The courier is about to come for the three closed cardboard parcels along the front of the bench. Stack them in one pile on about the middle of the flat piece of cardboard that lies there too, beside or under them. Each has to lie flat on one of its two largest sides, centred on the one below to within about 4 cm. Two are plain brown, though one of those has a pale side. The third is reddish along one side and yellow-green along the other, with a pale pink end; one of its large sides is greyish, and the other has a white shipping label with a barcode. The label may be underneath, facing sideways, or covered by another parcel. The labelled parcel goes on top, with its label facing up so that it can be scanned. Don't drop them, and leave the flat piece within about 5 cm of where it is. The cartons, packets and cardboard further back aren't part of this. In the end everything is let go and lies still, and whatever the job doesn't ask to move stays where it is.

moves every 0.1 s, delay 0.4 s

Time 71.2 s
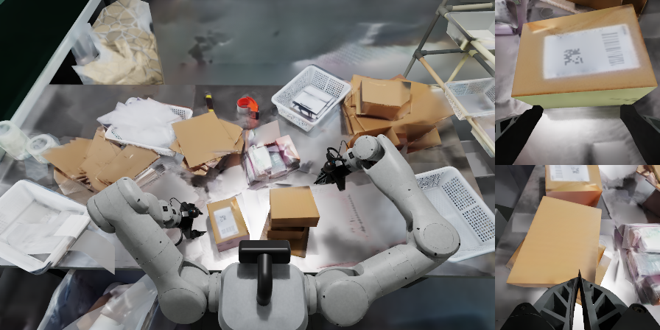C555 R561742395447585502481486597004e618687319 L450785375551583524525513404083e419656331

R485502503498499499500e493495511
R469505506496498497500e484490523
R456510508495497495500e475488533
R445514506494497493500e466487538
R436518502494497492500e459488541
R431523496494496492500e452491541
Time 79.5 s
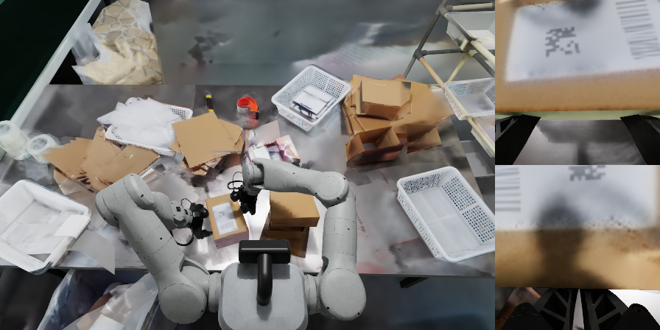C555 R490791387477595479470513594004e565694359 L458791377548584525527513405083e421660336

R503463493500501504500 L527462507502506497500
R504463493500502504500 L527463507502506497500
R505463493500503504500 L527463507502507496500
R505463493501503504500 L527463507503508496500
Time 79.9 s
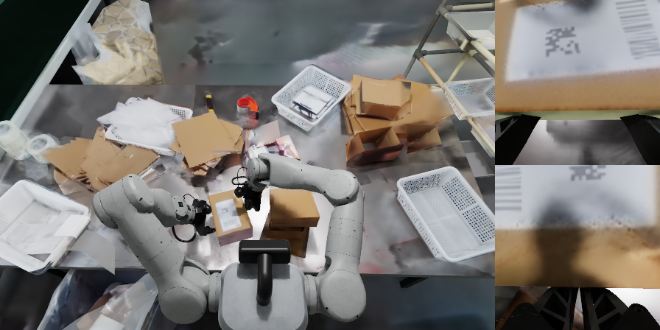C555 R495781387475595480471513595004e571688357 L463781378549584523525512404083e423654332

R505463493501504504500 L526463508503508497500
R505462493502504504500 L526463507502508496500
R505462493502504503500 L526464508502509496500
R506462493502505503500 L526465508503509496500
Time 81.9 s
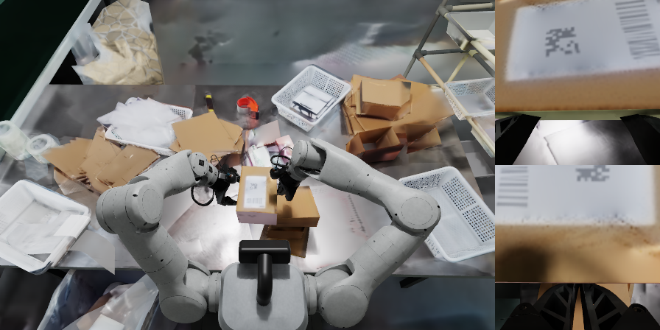C555 R525742384469595501507501600004e603669329 L492744387560580507489516402083e434643324

R507496497501500501500 L528494500501505497500
R502496497e502494491 L523494499501504496500
R503497496501500502500e502494490 L523495498500504496500
R506497497502500502500 L526494499500504496500
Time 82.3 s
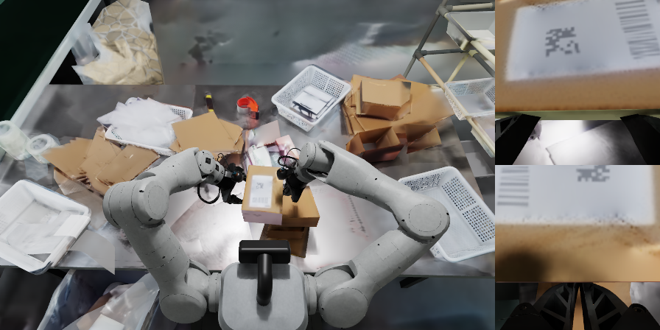C555 R531742384469595504511499599004e606668325 L498744388561579505485517403083e436644327

R507497497501500502500 L528494500500504497500
R506497497501500501500 L527495499501504497500
R506496497501500502500 L527495499501504497500
R507496497501500502500 L528495499500504496500
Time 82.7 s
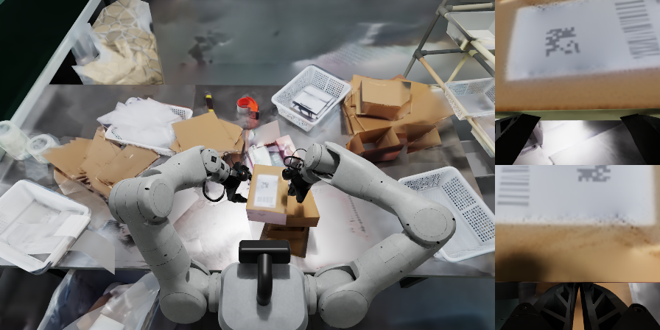C555 R535742383469595507514498599004e608667321 L503744389561579503482518403083e438644329

R507497497502500502500 L528495499500504496500
R502497496e502496491 L523495497500504497500
R502497496e500494492 L523494497500503497500
R506497497501499501500 L526494498500503497500
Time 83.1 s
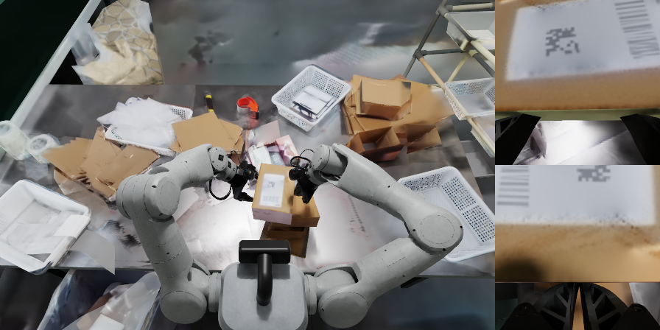C555 R541742384470595509517496598004e610668317 L508744390562579502479519404083e441645331

R507498498 L528495498500504496500
R507498498500500501500 L528495498500504496500
R507497498 L528495498500503497500
R507497498501500502500 L528494498500503497500
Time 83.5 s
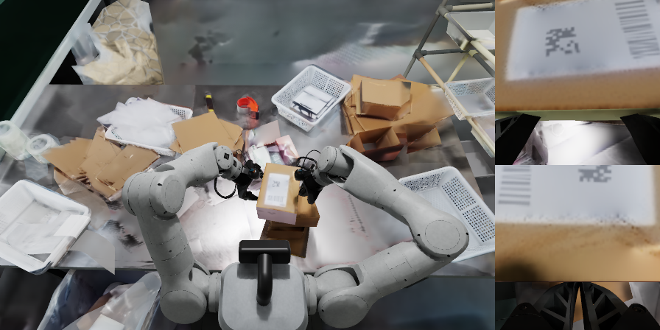C555 R545742383470595511519495598004e612668314 L513744391562579501477519404083e444646333

R505497498 L526494497500503496500
R501497497 L522494496500503496500
R500499498 L521496496500502497500
R501499498 L522496497500502497500
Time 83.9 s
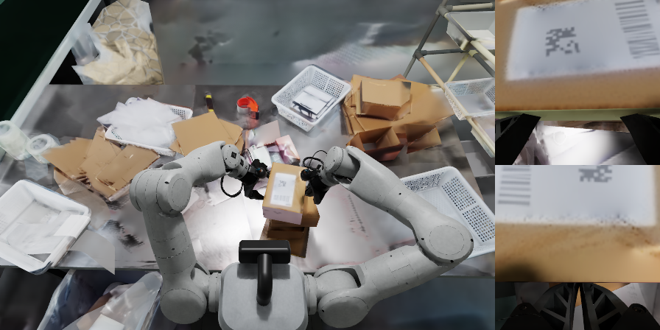C555 R551742384471595512521494598004e614669311 L519744392562578500475519405083e447647335

R501500498 L523497497500502497500
R500499498 L522496497500502496500
R500499498501499502500 L521496496500502496500
R497498498 L518494496500502496500
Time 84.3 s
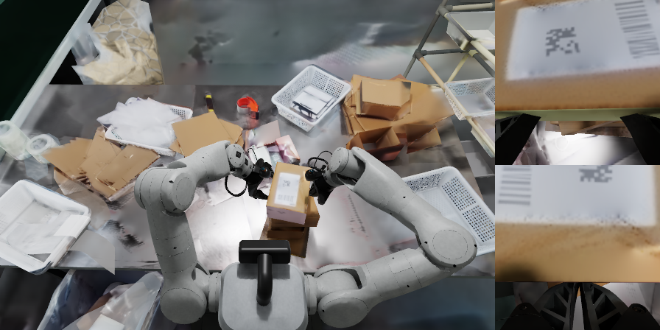C555 R554742384471595512521494598004e616671309 L522745392562578499474519405083e449647337

R495500497e499497498 L517496495500502497500
R496501497e499497499 L517497495500502497500
R496502497 L517498495500502497500
R495502498 L517498495499502497500
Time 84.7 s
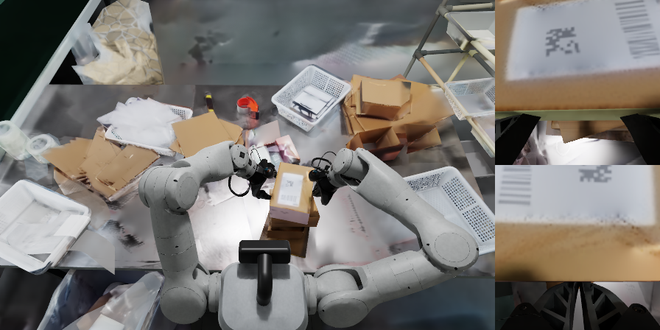C555 R557743384470595513522494597004e616672308 L525746392562578499474519405083e451648338

R495501498 L517498495499502497500
R495501497 L516497495500502496500
R494500497 L516496495500502496500
R493500497 L515496495500502496500
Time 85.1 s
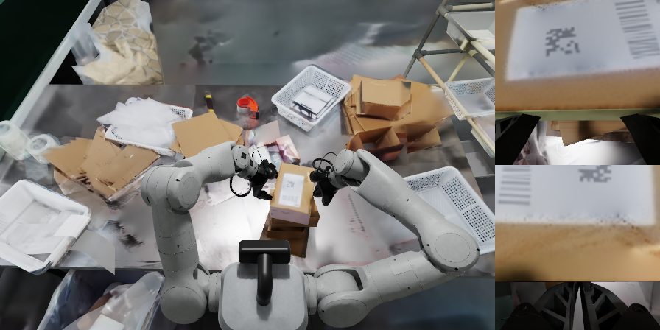C555 R558745384471595513522493597004e617672307 L526747393562578499474519405083e452649338

R493501497 L515496495500502497500
R493501497500497502500 L515496495500502497500
R493501497500497502500 L515497494500502497500
R493501497 L515497495500502496500
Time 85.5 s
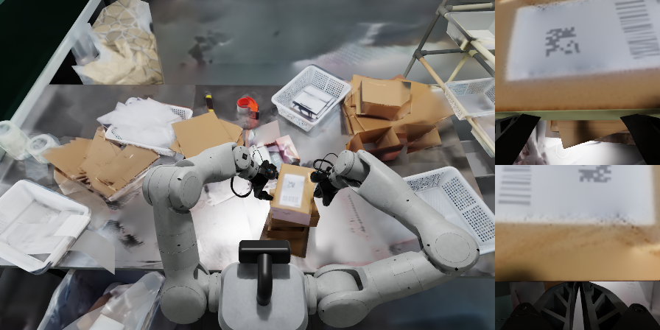C555 R558745384471595513522493597004e617672307 L526748393562578499474519405083e452649339

R493501497 L515497495500502496500
R493501497 L514497495500502496500
R492501497 L514496495500502497500
R492501496 L514497494499502497500
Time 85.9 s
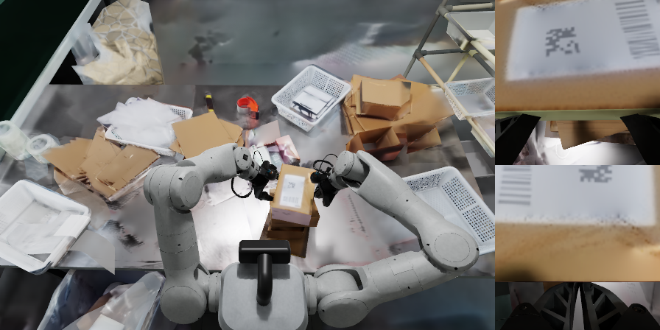C555 R559747384471595513522493597004e617673307 L527750393562578499474519405083e453650340

R492500496 L514497495499502497500
R492500497 L514497495500502497500
R492499497 L514496495500502496500
R492498496 L514495494500502496500
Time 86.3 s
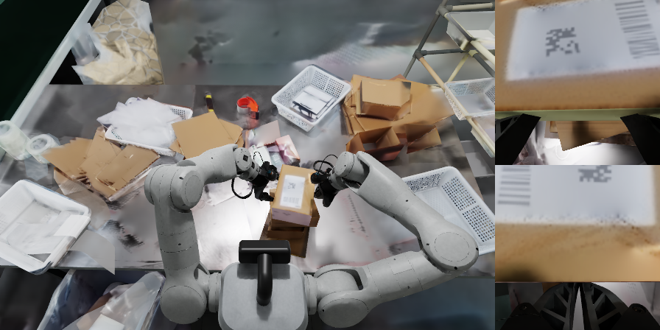C555 R559748384471595513522493597004e617673307 L527751393562578499474520405083e453650340

R492498496 L514494494500502497500
R491498496 L513494495500502497500
R491498496 L513494495500502497500
R491497497 L513494495499502497500
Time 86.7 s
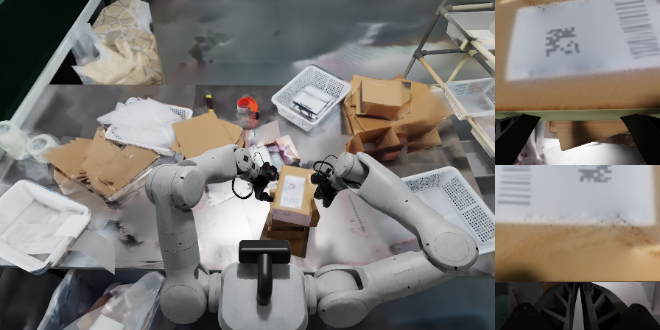C555 R559748384471595513522493597004e617673307 L527751393562578499475520405083e453650341

R491497497 L513494495499502497500
R492497497 L514494494500502496500
R492497497 L514494494500502496500
R492497497 L513494495500502497500
R492497497 L513494495500502497500
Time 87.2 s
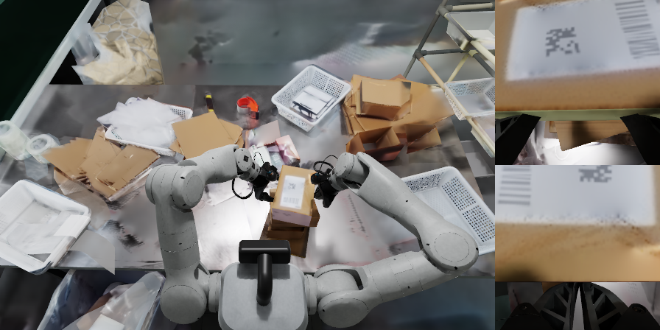C555 R559749384471595513522493597004e617673307 L527751393562578499474519405083e453650341

R492497497 L513494494500502497500
R495498497 L509495496500502497500
R499498497 L504496498500502497500
R503499498 L499497500499502497500
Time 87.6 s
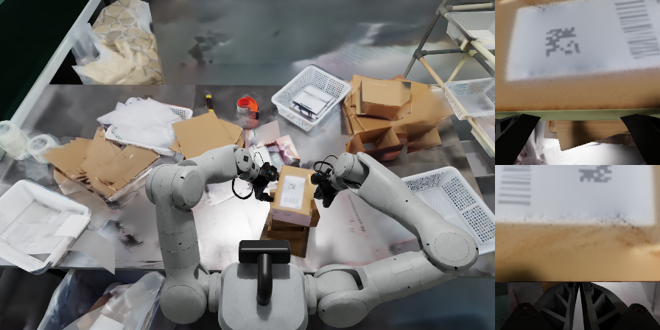C555 R559749384471595513522493597004e617674307 L527751393562578499474520405083e453651341

R506500499 L494500502
R507500500 L491502503
R509495500 L489498503
R510490499 L489492503
R513481498500501500540 L487480504
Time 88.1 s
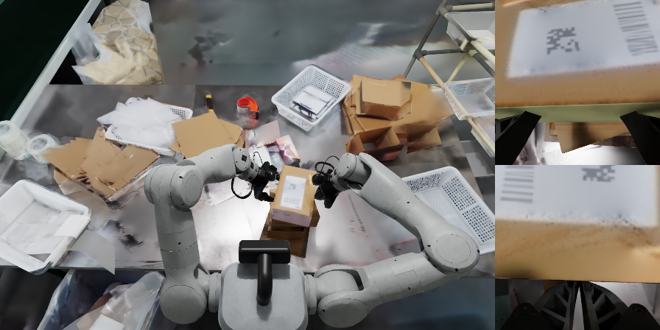C555 R560749383469594512520494598004e618674306 L526750393564576498473520406083e452651341

R515475497500501500540 L485472505
R516469499501500500540 L485465506
R515467499501500500540 L485463506
R514468500502501500533 L487463506
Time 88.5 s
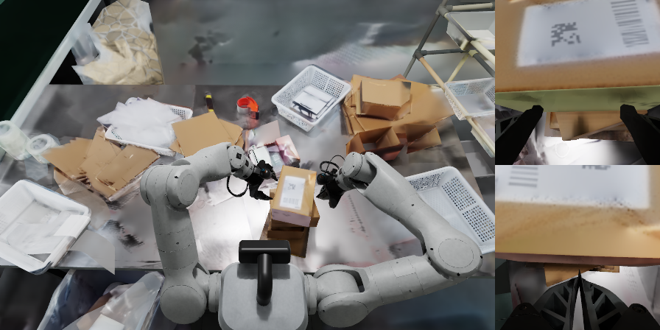C555 R564745382469594511520495598018e619675303 L522748393564577497472519406083e448650339

R512470499501500500517 L489465505
R509475499501500500505e494485492 L492471504
R508479500e493483493 L494476504
R506489501 L497487502
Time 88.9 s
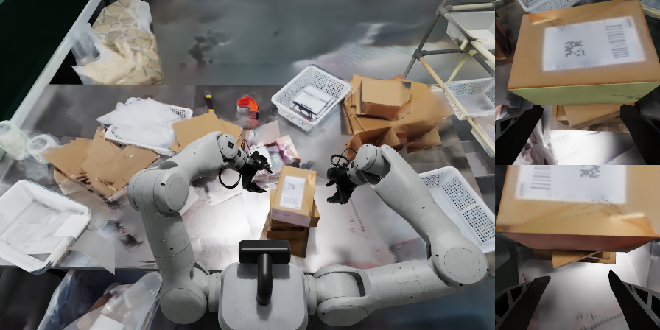C555 R571732381469594512520494598077e619673299 L516734395564577497473519406083e444647334

R502497501 L500495501
hold
hold
hold
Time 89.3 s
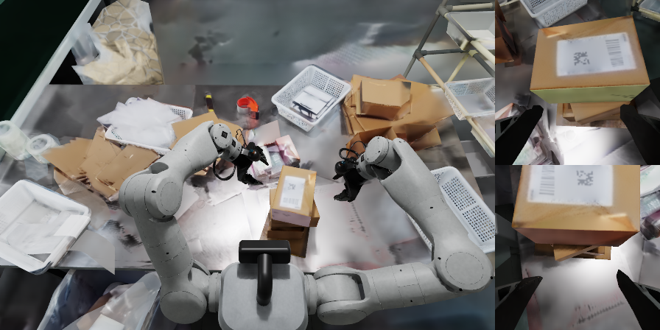C555 R573724380469594513520493598081e617669297 L513725397564577498473520406083e442645331

hold
hold
hold
hold
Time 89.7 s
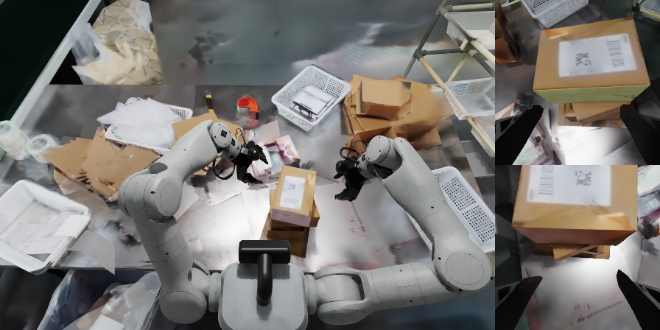C555 R574724380469594513520493598081e617669296 L513725397564576498473520406083e442645331

hold
hold
hold
hold
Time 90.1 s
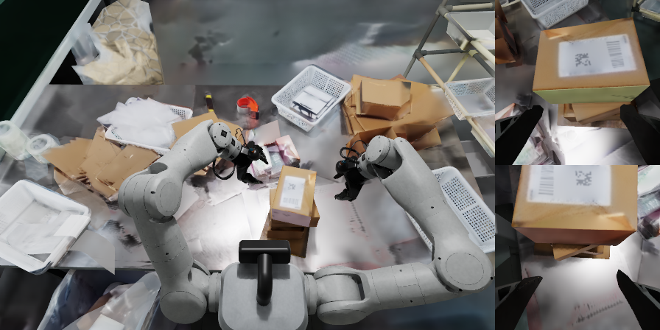C555 R574724380469594513520493598081e617669296 L513725397564576497473520406083e442645331

hold
hold
hold
hold
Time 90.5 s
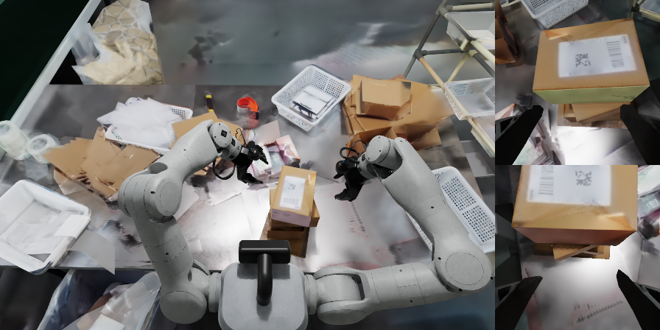C555 R574724380469594513520493598081e617669296 L513725397564576497473520406083e442645331

done
